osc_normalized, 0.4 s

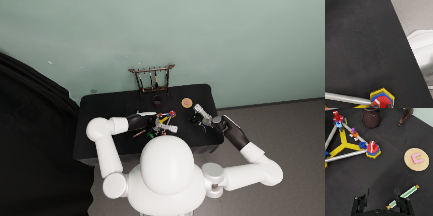R 446 -235 152, 50 50 -70, 71 -71 0, 51. L 359 4 58, -7 -26 -96, -96 28 -1, 18. Camera 0 -2 1267, 44 0 -90, -5 -100 -2

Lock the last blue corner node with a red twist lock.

[0.000, 0.000, 0.000, 0.000, 0.000, 0.000, -0.49, -0.001, 0.000, 0.000, -0.003, -0.002, -0.423, 1.00]
